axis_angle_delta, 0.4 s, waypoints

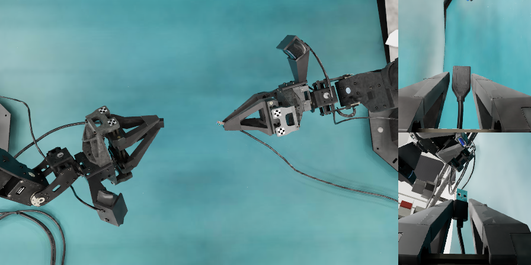R -5 -73 125, -22 97 -12, 45 -1 -89, 13. L -11 69 130, 51 -82 -26, -46 -1 -89, 16. Camera -152 -5 779, 20 -1 -98, -2 -100 1

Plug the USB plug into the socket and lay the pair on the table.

right position: 0.1 2.0 1.0; rotation: 0.49 0.87 0.05 8.5; gripper: 0.0
left position: -0.3 -1.8 1.1; rotation: -0.15 -0.99 -0.07 8.5; gripper: 0.0
